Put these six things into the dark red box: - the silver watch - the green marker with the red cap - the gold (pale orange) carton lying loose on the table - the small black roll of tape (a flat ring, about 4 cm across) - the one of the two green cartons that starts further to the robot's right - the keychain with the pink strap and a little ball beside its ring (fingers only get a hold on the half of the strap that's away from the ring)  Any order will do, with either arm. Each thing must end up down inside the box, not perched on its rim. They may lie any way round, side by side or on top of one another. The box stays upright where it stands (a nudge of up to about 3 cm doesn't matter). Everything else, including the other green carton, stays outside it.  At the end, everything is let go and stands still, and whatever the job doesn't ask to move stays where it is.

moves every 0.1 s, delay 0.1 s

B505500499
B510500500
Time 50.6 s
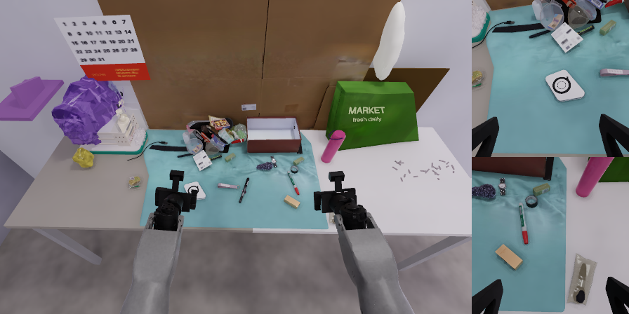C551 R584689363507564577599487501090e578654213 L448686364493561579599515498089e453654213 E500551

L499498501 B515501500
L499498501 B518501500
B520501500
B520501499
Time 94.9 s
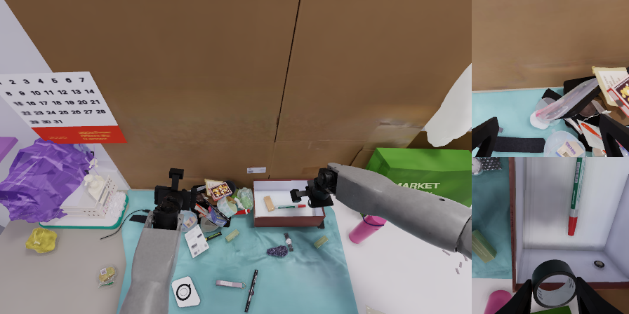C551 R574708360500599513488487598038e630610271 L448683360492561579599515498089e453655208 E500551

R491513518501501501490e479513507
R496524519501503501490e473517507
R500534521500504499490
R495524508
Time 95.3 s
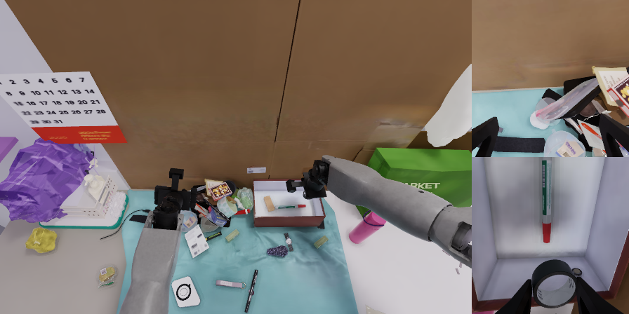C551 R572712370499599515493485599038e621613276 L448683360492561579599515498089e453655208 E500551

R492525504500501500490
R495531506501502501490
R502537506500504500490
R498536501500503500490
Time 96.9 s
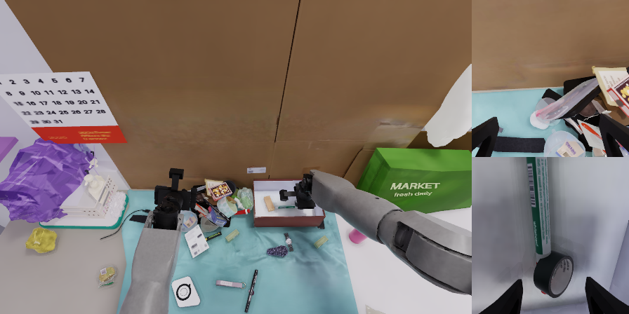C551 R570735373500599515498485599054e601622279 L448683360492561579599515498089e453655208 E500551

R505466495
R512457492
R517456486
R519460481
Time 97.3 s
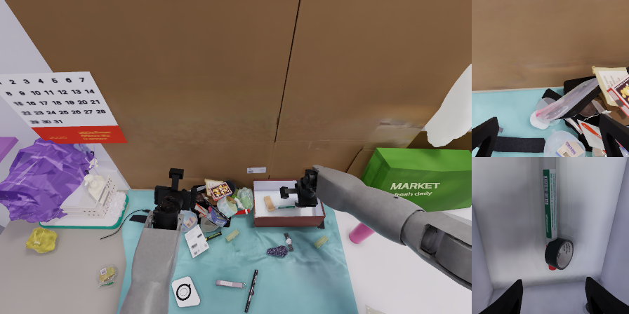C551 R569722369499599515497485599054e613619276 L448683360492561579599515498089e453655208 E500551

R516470481e536491482
R512477484e526494485
R506492490
R502500494
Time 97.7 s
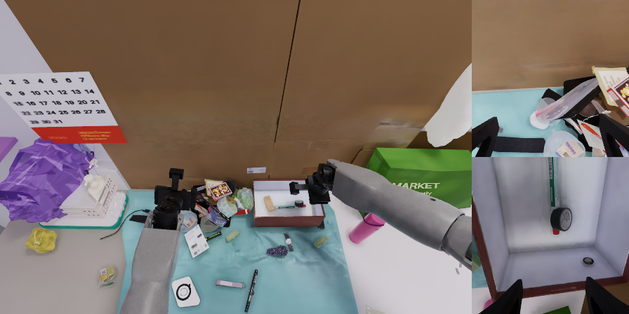C551 R575708364499599516499484599054e627614270 L448683360492561579599515498089e453655208 E500551

R499504497
R500504498
R500503499
R500503499
R499502499
hold
hold
R501502500
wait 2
R503500486499495498492
R506499473498490496492
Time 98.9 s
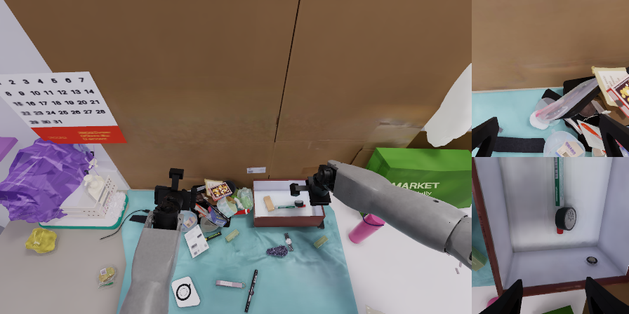C551 R574709363500599516497484599053e628613269 L448683360492561579599515498089e453655208 E500551

R510500464497488495500
R515499467498488494500
R514499472498489495500
R510503472498489496500
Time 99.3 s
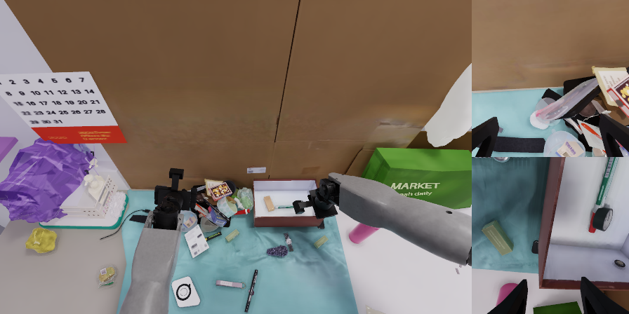C551 R577710348505599512480490597046e635610265 L448683360492561579599515498089e453655208 E500551

R510507472498488495500
R508508473498489496500
R507515478498489496500
R506519484499490496500
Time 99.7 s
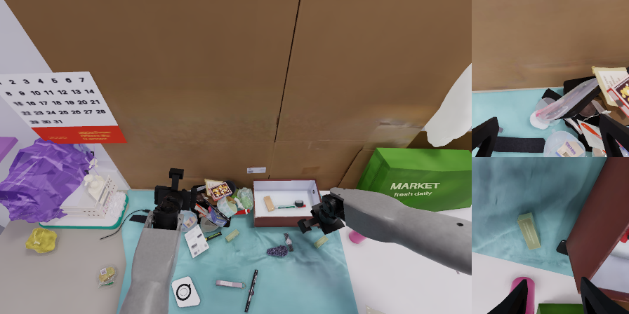C551 R580713336509599509463495593046e640608262 L448683360492561579599515498089e453655208 E500551

R505519488499491496500
R503518489499493497500
R500516494499495499500
R499513499499497499500
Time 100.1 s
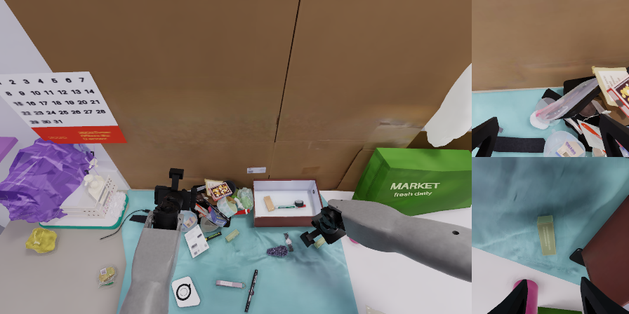C551 R582720331513599509452498588046e640609261 L448683360492561579599515498089e453655208 E500551

R501511501500497499500
R500509501e496508498
R500509500500498500500
R501511496499498499500
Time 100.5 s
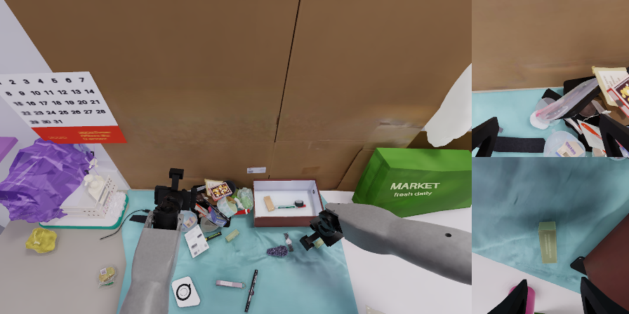C551 R582724331514599509449499586046e638611261 L448683360492561579599515498089e453655208 E500551

R500509500
R499507502500498499500
R500504502
R500502501
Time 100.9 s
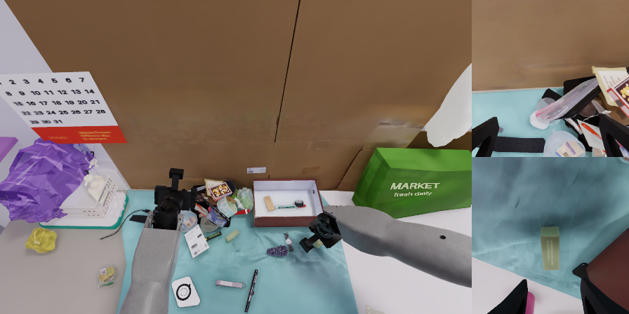C551 R582726330515598509447501585046e637612261 L448683360492561579599515498089e453655208 E500551

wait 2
R501500502
hold
R499510499
R496520497
R496528497
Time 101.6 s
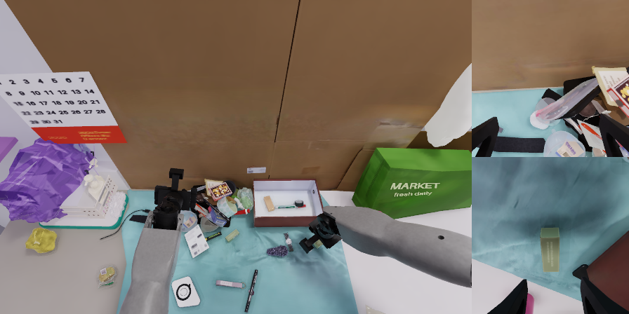C551 R583728331515598509447500585046e636613261 L448683360492561579599515498089e453655208 E500551

R496534494499498501500
R499529495
R502522498
R500514500
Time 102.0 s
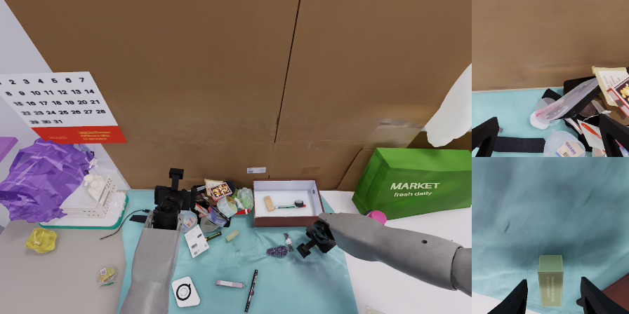C551 R582739330514599509446500584046e631618261 L448683360492561579599515498089e453655208 E500551

R501511500
R498506500500500500460e496508496
R498504499500500500460e497507496
R498505494499500500470
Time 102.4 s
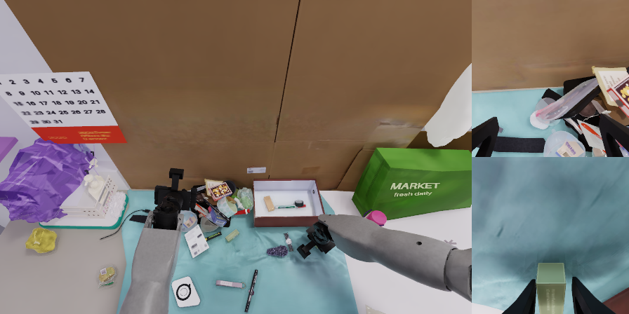C551 R583741331515598510446500584025e629620261 L448683360492561579599515498089e453655208 E500551

R499503497499500500483
R499502499500500500483
R499502499500500500483
R499493499500501501490
R499483499
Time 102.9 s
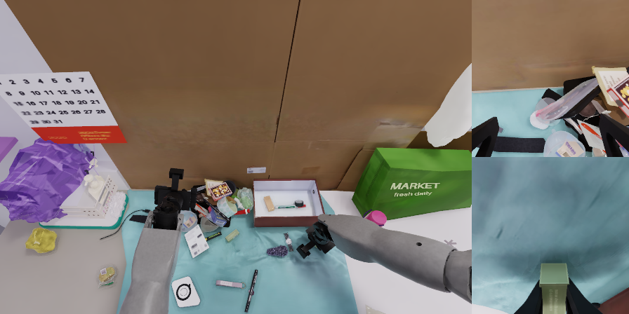C551 R582741330515598509446500584019e630619260 L448683360492561579599515498089e453655208 E500551

R500468499501505503490
R503458501503509504490
R503453507504511505490
R501454510503511505490
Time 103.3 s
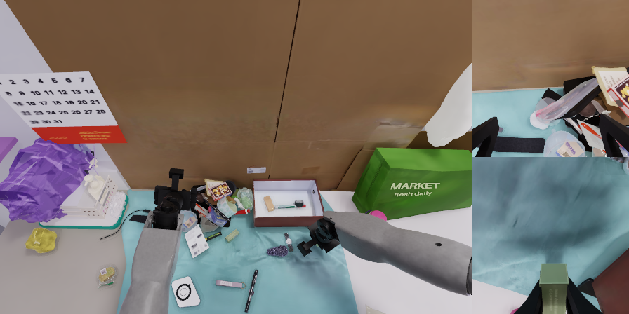C551 R581729329511599510452496588019e636615258 L448683360492561579599515498089e453655208 E500551

R496465511502508505490
R493476513502506504490
R494489507501503502490
R496497501
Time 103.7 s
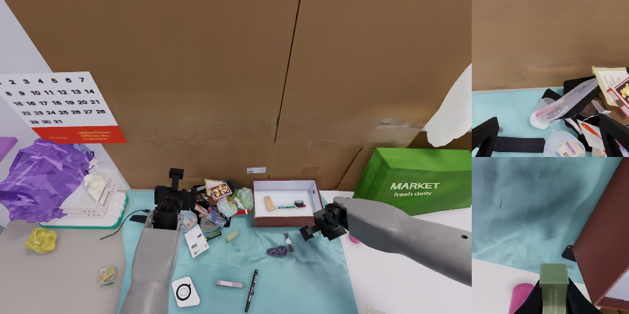C551 R581716335507599513463490592019e641611257 L448683360492561579599515498089e453655208 E500551

hold
R499501498
R499501498
R499502499
R499502499
hold
R499501499
R499501499
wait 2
R499502499
R493494510501504502490
R487486521502507504490
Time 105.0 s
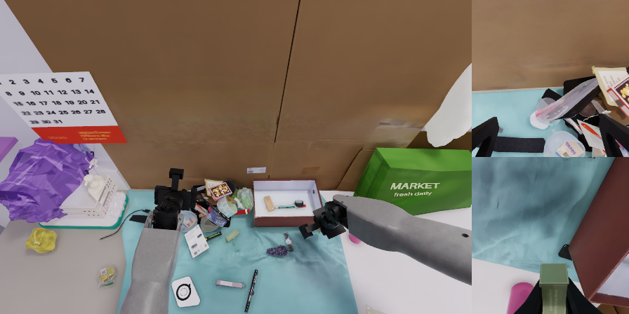C551 R580715335506599513464490593019e641611257 L448683360492561579599515498089e453655208 E500551

R481486529503507505490
R481486536504507504490
R481490535503508504490
R486495521502505503490
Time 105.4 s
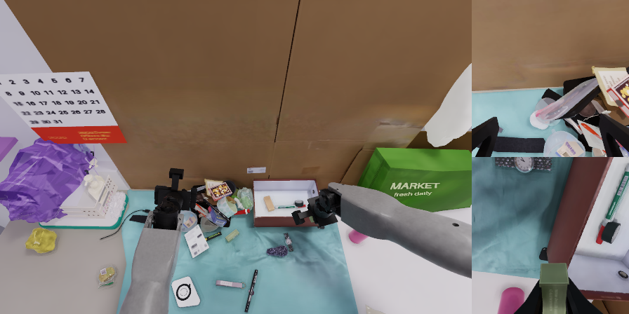C551 R573710345502599515475486596019e636612261 L448683360492561579599515498089e453655208 E500551

R486499521502505503490
R486500527503507504490
R483501533503508504490
R484499523502504503490
